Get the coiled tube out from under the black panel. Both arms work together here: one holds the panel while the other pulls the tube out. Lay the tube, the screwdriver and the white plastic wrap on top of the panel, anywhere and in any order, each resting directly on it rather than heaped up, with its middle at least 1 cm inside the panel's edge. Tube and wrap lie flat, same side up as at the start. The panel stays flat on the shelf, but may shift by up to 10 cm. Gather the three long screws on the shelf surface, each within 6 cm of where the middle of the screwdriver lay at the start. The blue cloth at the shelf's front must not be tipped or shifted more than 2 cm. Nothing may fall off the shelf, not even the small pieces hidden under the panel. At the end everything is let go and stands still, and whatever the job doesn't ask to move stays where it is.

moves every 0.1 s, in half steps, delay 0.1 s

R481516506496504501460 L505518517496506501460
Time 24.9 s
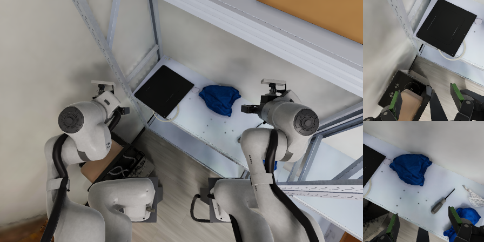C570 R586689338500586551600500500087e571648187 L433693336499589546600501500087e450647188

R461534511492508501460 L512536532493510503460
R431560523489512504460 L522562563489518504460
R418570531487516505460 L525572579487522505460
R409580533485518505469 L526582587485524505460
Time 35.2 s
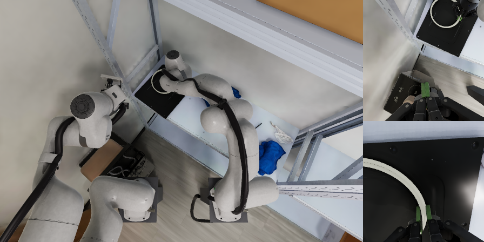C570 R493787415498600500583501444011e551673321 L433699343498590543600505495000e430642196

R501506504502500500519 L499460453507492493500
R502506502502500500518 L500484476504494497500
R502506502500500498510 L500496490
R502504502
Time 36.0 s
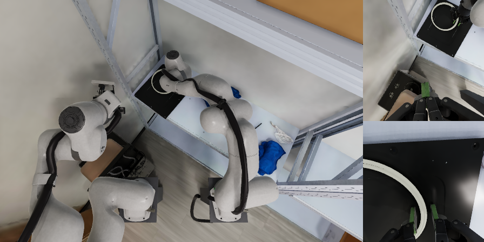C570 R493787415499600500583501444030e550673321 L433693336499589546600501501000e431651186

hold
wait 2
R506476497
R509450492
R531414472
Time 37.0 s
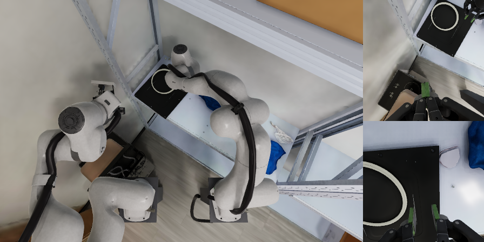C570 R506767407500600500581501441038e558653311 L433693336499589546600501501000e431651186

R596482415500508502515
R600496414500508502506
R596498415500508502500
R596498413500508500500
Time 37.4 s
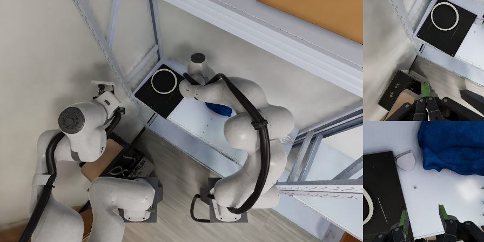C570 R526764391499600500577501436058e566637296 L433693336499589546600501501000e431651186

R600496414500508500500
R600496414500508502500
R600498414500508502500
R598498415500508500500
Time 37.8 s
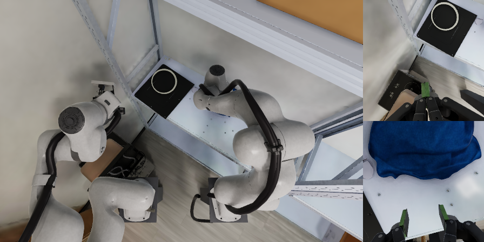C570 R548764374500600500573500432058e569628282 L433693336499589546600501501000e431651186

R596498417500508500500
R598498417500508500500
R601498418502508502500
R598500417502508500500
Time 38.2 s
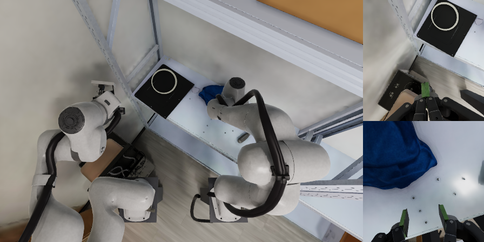C570 R569764357500600499568500427058e570623268 L433693336499589546600501501000e431651186

R598502417500508500500
R598510417500508500500
R597518421500508502500
R588528427
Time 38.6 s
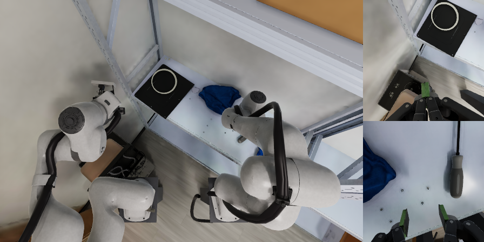C570 R587765343500600499564499423058e571621257 L433693336499589546600501501000e431651186

R579530434502504500500
R558528453
R542524462
R517512485
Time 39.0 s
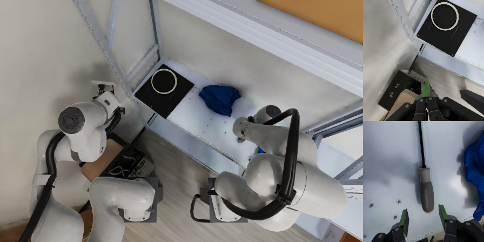C570 R604771329500600500561500421058e573621255 L433693336499589546600501501000e431651186

R507504495
hold
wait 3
R497522496500502500500
R495544495500504500500
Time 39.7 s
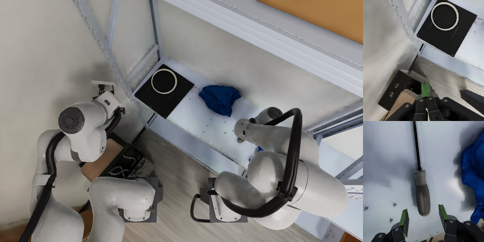C570 R606772328500600500561500421058e575622258 L433693336499589546600501501000e431651186

R497562496
R500562502
R502548502
R502538502
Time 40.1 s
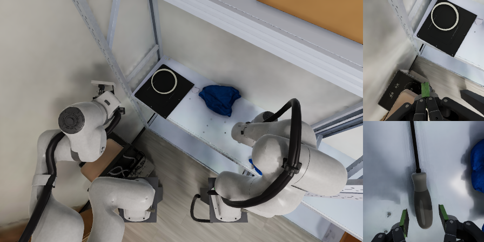C570 R605784327500600500560500420058e580624269 L433693336499589546600501501000e431651186

R502518502500502500460
R502506502500502500460
R502500500500500500460
R502500498500500500460
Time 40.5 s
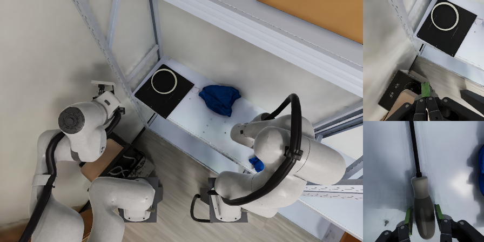C570 R605788327500600500560500420040e583626274 L433693336499589546600501501000e431651186

R502500498500500500464
R502500498500500500465
R502474498500500500465
R502446498
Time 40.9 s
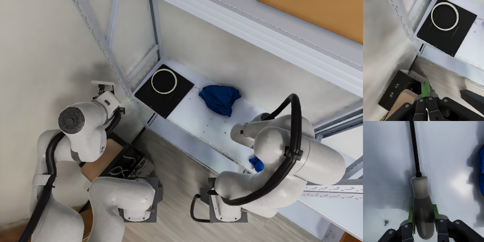C570 R605787327500600500560500420035e582626272 L433693336499589546600501501000e431651186

R500430500
R496438499
R496472499
R498492500
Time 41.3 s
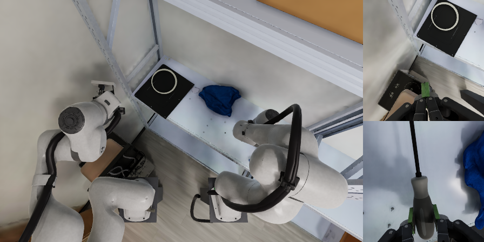C570 R606776327500600500560500420035e577622261 L433693336499589546600501501000e431651186

hold
hold
hold
hold
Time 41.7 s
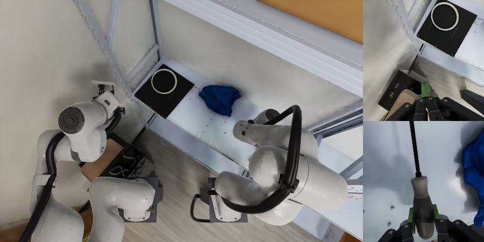C570 R605776327500600500560500420035e576622260 L433693336499589546600501501000e431651186

hold
hold
R478484512
R458470524500498500490
R423448545500496500490
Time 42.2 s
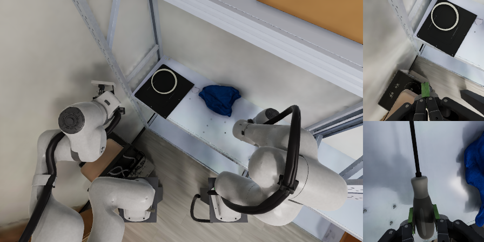C570 R603774329500600501560501420035e575622259 L433693336499589546600501501000e431651186

R408440554500494500490
R394448564498494500490
R392460565498494498490
R391480569500492498490
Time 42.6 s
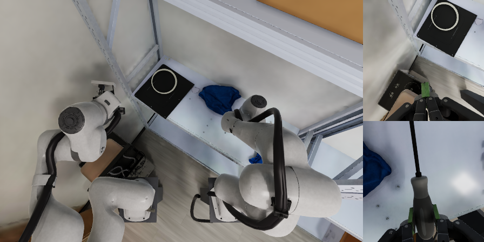C570 R583763340500600501564501423035e569621253 L433693336499589546600501501000e431651186

R389490570500492500490
R389498570500494500490
R392500573500494498490
R390500573500492498490
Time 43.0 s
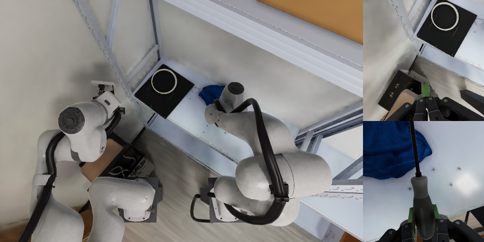C570 R559761355500600501569501427035e567622262 L433693336499589546600501501000e431651186

R391502571500492498490
R392500573500492498490
R390500573500492498490
R390500575500492498490
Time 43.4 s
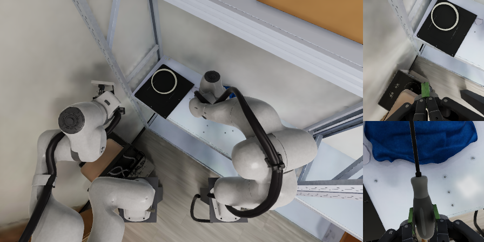C570 R535761369500600502573501432035e566627277 L433693336499589546600501501000e431651186

R394500575500494498490
R392506573499492496490
R390512573499492496490
R403546569500494498490
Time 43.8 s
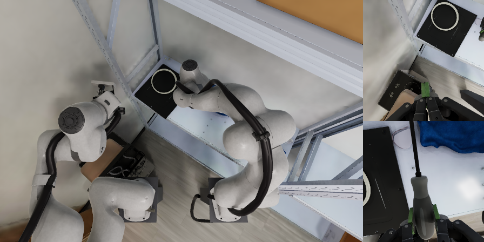C570 R512762384500600502578501437035e562636293 L433693336499589546600501501000e431651186

R418574562502496498490
R449592544
R465588531502498498490
R489562516
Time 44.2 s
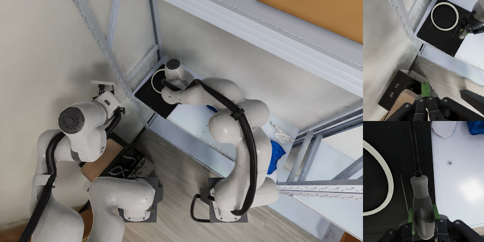C570 R496775393501600501579500439035e554649307 L433693336499589546600501501000e431651186

R496546511
R501522506
R503510504
R503502506502500500517
